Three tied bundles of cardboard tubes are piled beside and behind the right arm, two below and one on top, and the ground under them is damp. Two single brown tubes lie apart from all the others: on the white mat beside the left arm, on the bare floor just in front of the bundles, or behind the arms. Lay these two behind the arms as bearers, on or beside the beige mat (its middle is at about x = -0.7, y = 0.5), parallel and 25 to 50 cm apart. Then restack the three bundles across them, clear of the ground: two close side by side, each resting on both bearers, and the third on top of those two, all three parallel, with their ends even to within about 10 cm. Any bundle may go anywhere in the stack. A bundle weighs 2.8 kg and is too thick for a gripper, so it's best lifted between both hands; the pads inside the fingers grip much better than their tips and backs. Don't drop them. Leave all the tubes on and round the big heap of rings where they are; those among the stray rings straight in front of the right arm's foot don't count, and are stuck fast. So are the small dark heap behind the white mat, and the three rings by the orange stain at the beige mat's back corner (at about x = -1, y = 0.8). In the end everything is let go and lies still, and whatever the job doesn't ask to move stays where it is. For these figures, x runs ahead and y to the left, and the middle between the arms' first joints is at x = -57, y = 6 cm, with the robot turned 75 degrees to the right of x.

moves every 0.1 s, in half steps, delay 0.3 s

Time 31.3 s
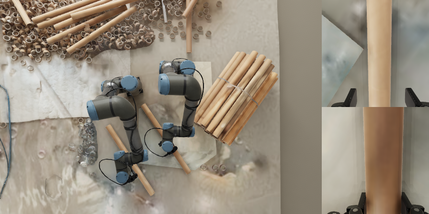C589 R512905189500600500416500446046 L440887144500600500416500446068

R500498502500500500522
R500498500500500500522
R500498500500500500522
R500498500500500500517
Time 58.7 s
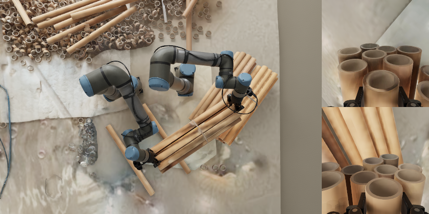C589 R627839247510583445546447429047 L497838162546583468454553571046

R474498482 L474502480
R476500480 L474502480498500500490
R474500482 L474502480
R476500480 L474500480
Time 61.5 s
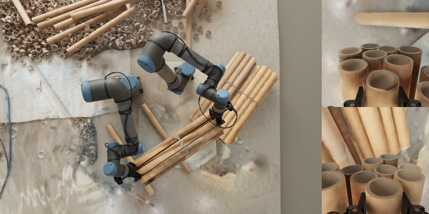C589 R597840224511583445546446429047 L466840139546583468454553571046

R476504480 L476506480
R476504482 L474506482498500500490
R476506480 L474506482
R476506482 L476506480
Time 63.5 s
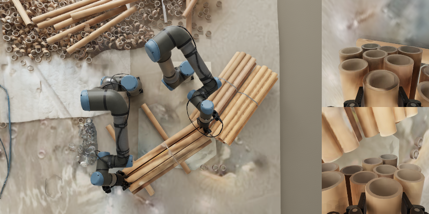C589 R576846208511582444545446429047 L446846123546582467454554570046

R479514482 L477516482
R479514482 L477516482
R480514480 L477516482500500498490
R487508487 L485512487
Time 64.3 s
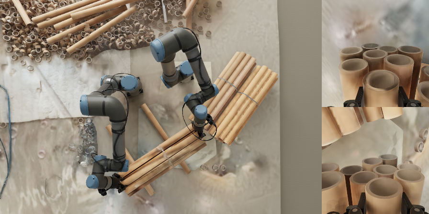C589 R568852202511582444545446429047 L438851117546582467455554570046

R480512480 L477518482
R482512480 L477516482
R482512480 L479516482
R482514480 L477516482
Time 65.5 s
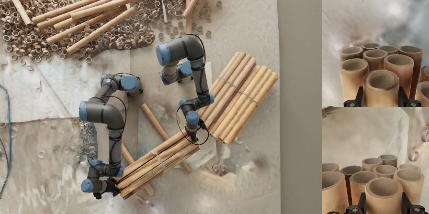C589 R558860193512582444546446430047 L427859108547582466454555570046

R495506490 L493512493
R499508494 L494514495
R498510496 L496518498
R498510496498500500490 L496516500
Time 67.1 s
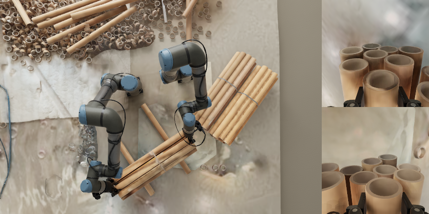C589 R554867189511582444546445430047 L423866105546582465455555570046

R502504500 L500508502
R502504500 L500510502
R502504500 L500512502
R502504498 L500510500
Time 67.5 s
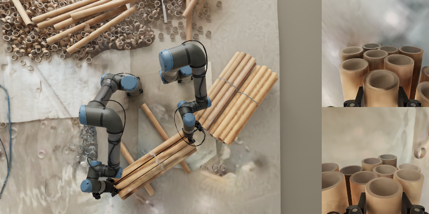C589 R554867189512582443545445430047 L423867104547581465455556570046

R502504500 L500510502
L500508502
L500506502
L500504502
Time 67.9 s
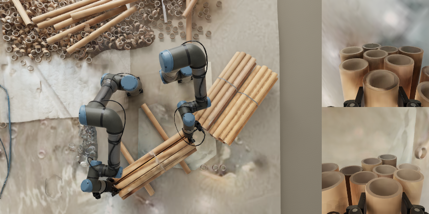C589 R554868189512582443545445430047 L423868105547581465455556570046

L500504502
hold
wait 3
R500502500 L498504500
R500504500 L498506500
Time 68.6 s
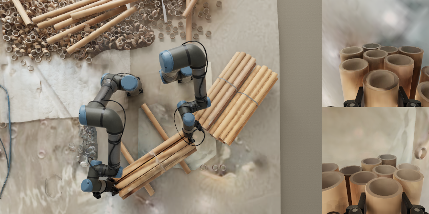C589 R554869189512581443545444430047 L423869105547582466455555570046

R500506500 L500506500
R500506500 L500506500
R500506500 L500506500
R500506500 L500506500
R500506502 L500506500
R500506502 L500506500
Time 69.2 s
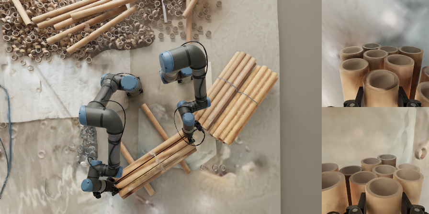C589 R554869189512581443545444430047 L423869105547581466455555570046

R500506502 L500506500
R500506502 L500506500
R500506502 L500506500
R500506502 L500504500
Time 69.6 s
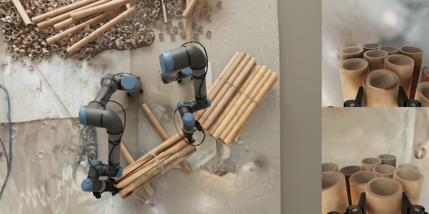C589 R554869189512581442545444431047 L423870105547581465455556569046

R500506502 L500504500
R500506502 L500504502
R500506502500500500514 L500504502500500498514
R500506502500500500508 L500504500500500498508
R500506504502500500508 L500504500500500498508
R500504504 L500504500
R500504504 L500506502
R498502500 L500506502
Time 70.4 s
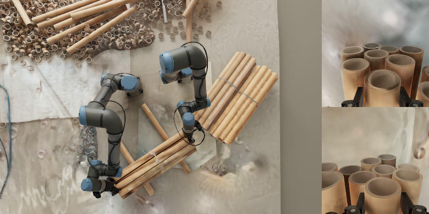C589 R554870189513580442545443431053 L423870105547581465455556569053

L500506502
L500506502
R500504502 L500506502
R500504502 L500504502
R500504502
R498504502
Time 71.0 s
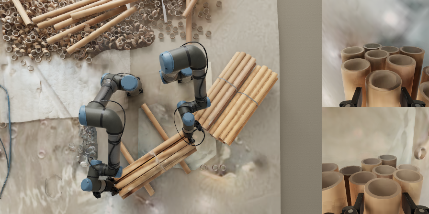C589 R554870189513581443545444431054 L423870105548581465455557569054

R497494506 L496492504
R497484512 L492484505
R494464522 L485462511
R494452526 L481446514
R496426520 L485416511
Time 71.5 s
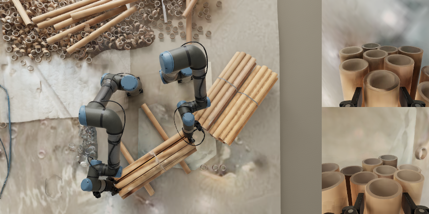C589 R554869190512581443545444430054 L423870105548581466455556570054

R499404508 L494398503
R500388500 L500384498
R500390500 L500386500
R500432502 L500424500
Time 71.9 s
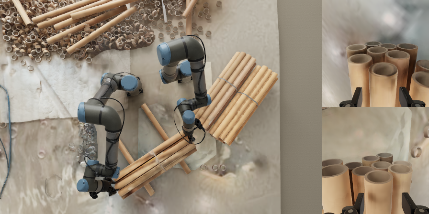C589 R553859193512581443545444430054 L420860107548581466455556570054

R500472502 L500464500
L500494500
L500496500
L500496500
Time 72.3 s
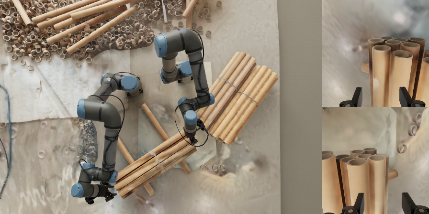C589 R553843193512581443545444430054 L420843107548581466455556570054

L500496498
L500496500
L500496500
hold
L500496500
L500496500
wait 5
R508498497
R535498487504496498500
R577498473512490495500
R624498463521486494500
R664500460527484492500
R700502465531480493500
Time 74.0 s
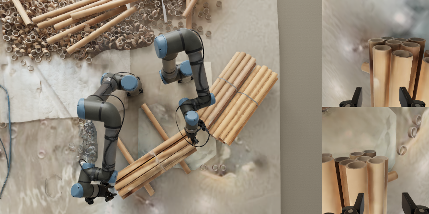C589 R557843192514582445546445430054 L420843107548581465455556570054

R731506478537478493500
R757508499541478496500
R775514526544478500500
R784518555546478504500
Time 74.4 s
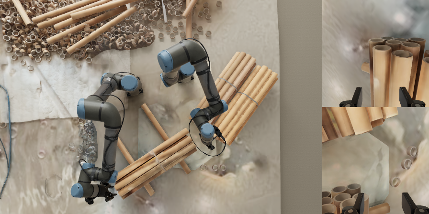C589 R588843186523590462551456427054 L420843107548581465455556570054

R785524587547478510500
R779526617545480514500
R762530644545482518500
R739532664540484522500
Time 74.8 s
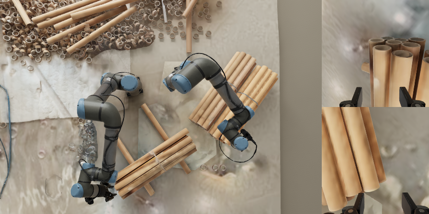C589 R638845192525596492562477425054 L420843107548581465455556570054

R711532677536486525500
R681532681530486527500
R651530676526488524500
R620528661522490524500
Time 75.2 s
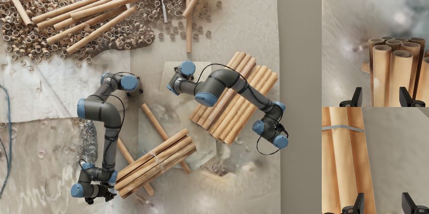C589 R685850219513597521571506430054 L420843107548581465455556570054

R590524638516492520500
R563520606513494517500
R536514565507496509500
R516506527
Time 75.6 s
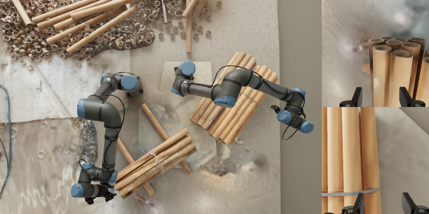C589 R711855250496593537574528438054 L420843107548581465455556570054

R503502506
hold
hold
hold
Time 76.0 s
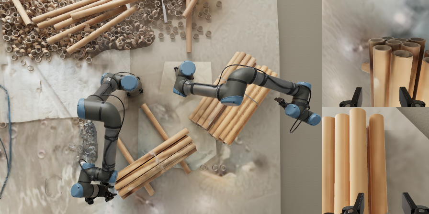C589 R718857261490591540573534441054 L420843107548581465455556570054

R514504525502500504500
R542510594509496515500
R569518679513492529500
R572524735515488537500
R554526732511490537500
R529520667508492527500
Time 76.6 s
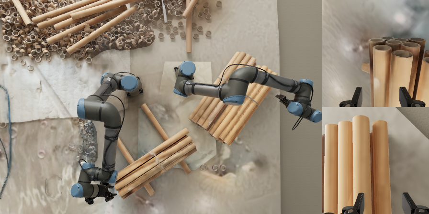C589 R722858272484589543572540443054 L420843107548581465455556570054

R511510579503496512500
R502504520
hold
hold
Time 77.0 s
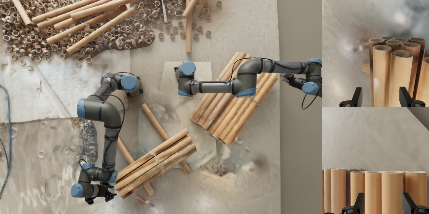C589 R731861308464581547565558451054 L420843107548581465455556570054

hold
L514502497502500500500
L555508493506498501500
L613516488512494503500
L676526487518490504500
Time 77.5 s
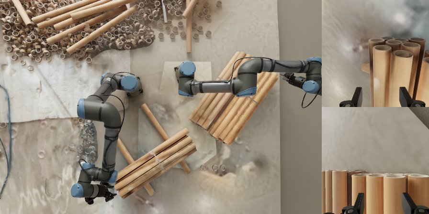C589 R731862309464580547565558451054 L420843107548581465455556570054

L727536494522488506500
L772542508525486508500
L806546533527484510500
L702532528517490508500
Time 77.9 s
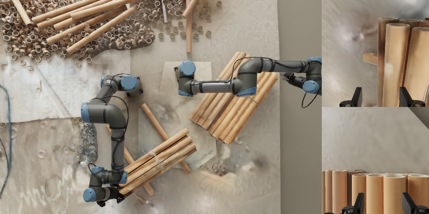C589 R731862309464580547565558451054 L443845105547584473451550571054

L713534549517490510500
L750538576517488516500
L723534572515488513500
L713532591513488515500
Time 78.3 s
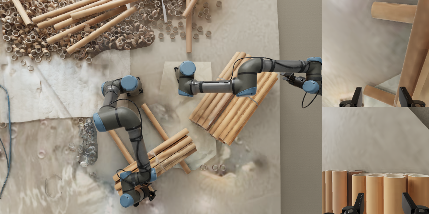C589 R731862309464580547565558451054 L489851110544589489443538573054

L738536623515488517500
L711532611513488517500
L688530623509490517500
L695530652506488519500
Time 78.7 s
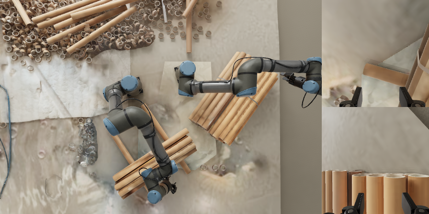C589 R731862309464580547565558451054 L530856124537593500435526571054

L673528636505490516500
L645526633503492516500
L644526647501492516500
L675530696500488518500
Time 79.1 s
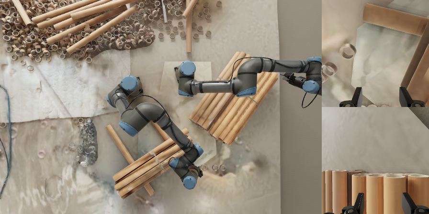C589 R731862309464580547565558451054 L570861150526596508427514567054

L632524664499490516500
L593518629499492512500
L555514579499496508500
L521510536
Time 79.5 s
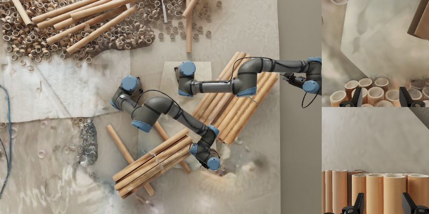C589 R731862309464580547565558451054 L597865178516598509422507563054

L503508508
L498506500
L498506500
L498506500
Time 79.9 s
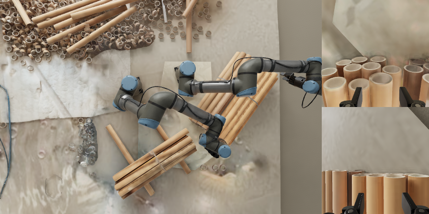C589 R731862309464580547565558451054 L607866192512599509420504560054

L500504500
hold
hold
hold
hold
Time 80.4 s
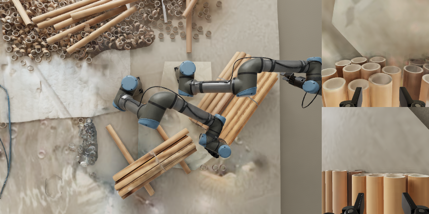C589 R731862309464580547565558451054 L607867192511599509420503560054

R498512500 L500508502
R496524502 L500516502
R494532503 L502522502
R496530504 L502520502
R496530504 L502520502
R494532503 L502520504
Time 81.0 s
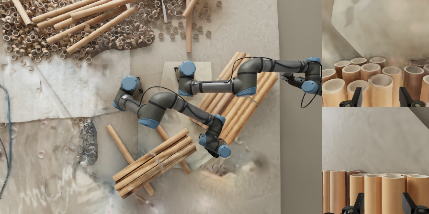C589 R731864309464581547565558451054 L607868192511599509421503561054

R493532505 L502522504
R494528503 L502520504
R496526504 L500518502
R496524504 L502516502
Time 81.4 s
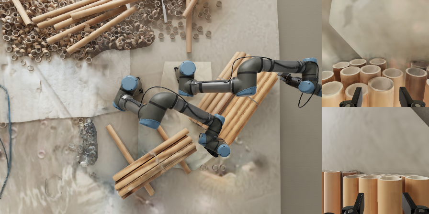C589 R730869310464581547565558451054 L607872192511599509421503561054

R496524504 L500516502
R496522504 L502516502
R496520502 L500514502
R496516502 L502512502
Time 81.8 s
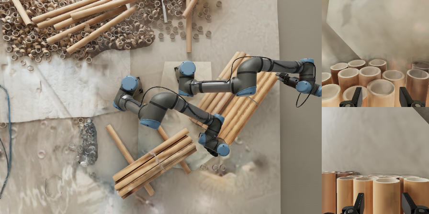C589 R729874311464581547565558451054 L607874192511599509421503561054

R496512502 L500508502
R496510504 L500510502
R495510506 L500512502
R495510506 L502514502
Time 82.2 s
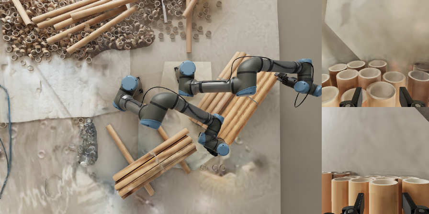C589 R729877311464581547565558451054 L607876193511599509421503561054

R495510506 L502514502
R495510506 L502512502
R495508506 L500510502
R496508504 L500510502
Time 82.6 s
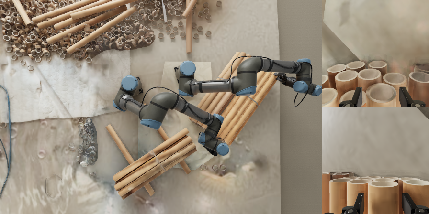C589 R728879312464581547565558451054 L608878193511599509421503561054

R496506504 L500510502
R496506504 L500508502
R496506504 L500508502
R496506504 L500508502
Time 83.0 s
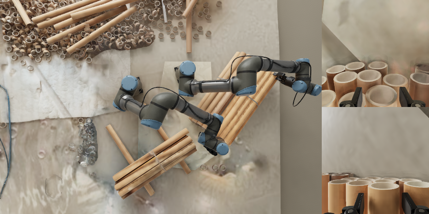C589 R728880312464581547565558451054 L608880193511599509421503561054

R496506504 L502508502
R498506504 L502508502
R498506502 L500508502
R496506502 L500506502
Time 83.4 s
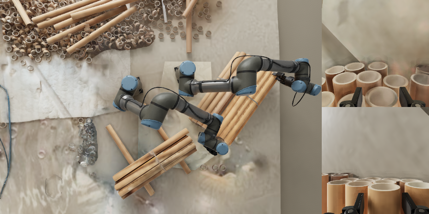C589 R727881313464581547565558451054 L608881193511599509421503561054

R496508504 L500506502
R496508504 L502506502
R498506504 L500508502
R496504502 L500506502
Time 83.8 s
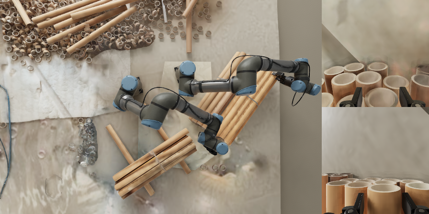C589 R727881313464581547565558451054 L608882193511599509421503561054

L500504502
hold
hold
hold
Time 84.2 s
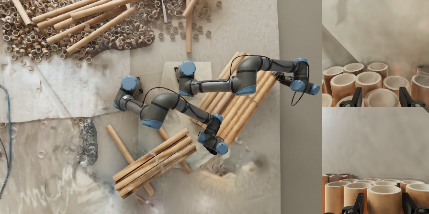C589 R727882314464581547565558451054 L608883193511599509421503561054

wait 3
R500500500500500500460 L500502500502498500460
R500500500500500500460 L500502500502498500460
R500500500500500500460 L500500500500498500460
R500500500500500500460 L500498498500500500460
R500500500500500500460 L500498498500500500460
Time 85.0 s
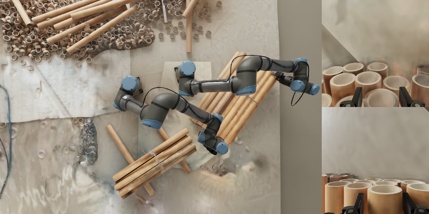C589 R726882314464581547565558451050 L608883193511599509420503560050

R500500500500500500460 L500498498500500500460
hold
hold
hold
